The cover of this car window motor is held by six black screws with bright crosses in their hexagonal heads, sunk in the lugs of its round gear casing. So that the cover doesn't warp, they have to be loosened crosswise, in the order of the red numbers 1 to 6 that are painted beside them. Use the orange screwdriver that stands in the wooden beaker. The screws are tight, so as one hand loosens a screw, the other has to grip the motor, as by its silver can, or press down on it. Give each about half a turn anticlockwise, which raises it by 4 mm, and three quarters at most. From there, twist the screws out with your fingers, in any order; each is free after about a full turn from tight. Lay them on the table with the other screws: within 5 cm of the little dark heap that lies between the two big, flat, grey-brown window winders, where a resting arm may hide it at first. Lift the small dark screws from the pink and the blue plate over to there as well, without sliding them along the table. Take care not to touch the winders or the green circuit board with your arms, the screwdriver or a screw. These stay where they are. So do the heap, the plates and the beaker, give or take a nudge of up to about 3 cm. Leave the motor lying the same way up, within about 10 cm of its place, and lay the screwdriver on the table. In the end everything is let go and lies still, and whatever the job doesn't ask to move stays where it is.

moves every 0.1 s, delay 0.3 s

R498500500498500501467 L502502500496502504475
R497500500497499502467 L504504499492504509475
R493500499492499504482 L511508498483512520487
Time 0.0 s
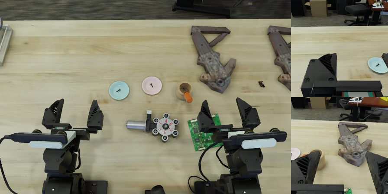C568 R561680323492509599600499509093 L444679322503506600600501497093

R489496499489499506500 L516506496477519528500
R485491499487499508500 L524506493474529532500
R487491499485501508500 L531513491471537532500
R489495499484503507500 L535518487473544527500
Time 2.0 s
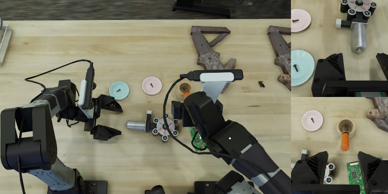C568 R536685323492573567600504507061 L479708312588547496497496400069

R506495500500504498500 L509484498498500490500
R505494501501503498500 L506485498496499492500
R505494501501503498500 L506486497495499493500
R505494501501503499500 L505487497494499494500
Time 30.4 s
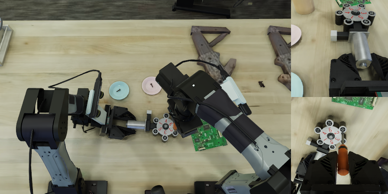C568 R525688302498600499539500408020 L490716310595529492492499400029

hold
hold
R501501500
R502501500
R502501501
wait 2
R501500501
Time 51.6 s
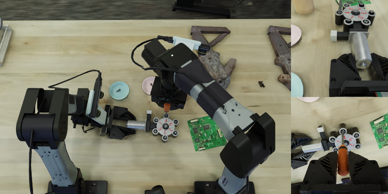C568 R517689319501600497596498473020 L490716310595529492492499400029

R499498501
hold
hold
hold
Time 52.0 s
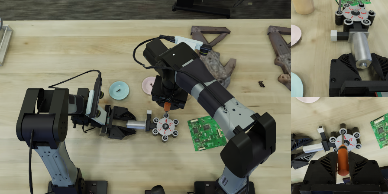C568 R517689319500600496596499471020 L490716310595529492492499400029

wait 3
R500500501
hold
hold
R501500500
R502500500
R502501500
R502502500
R502503499
R502503499
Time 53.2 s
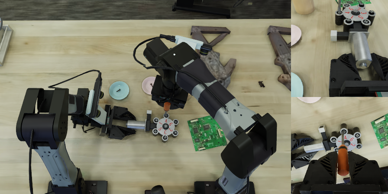C568 R517688319499600497596500471020 L490716310595529492492499400029

R502503498
R502504498
R502504498
R502503497
R502502498
hold
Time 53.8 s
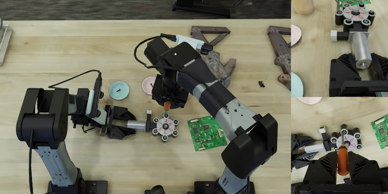C568 R517688320499600498596501471020 L490716310595529492492499400029

hold
hold
hold
R501501499
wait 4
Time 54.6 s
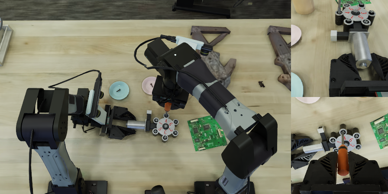C568 R518689319499600497596500471020 L490716310595529492492499400029

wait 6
R500501500
hold
hold
R500501499
R500502499
hold
hold
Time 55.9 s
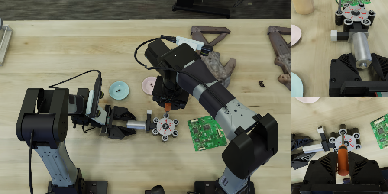C568 R518689319499600497596500471020 L490716310595529492492499400029

hold
R500501500
hold
R500502500
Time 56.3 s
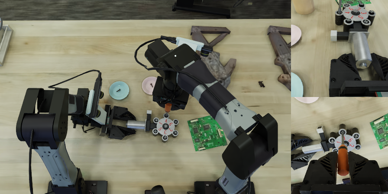C568 R518690319499600497596500471020 L490716310595529492492499400029

hold
hold
hold
hold
hold
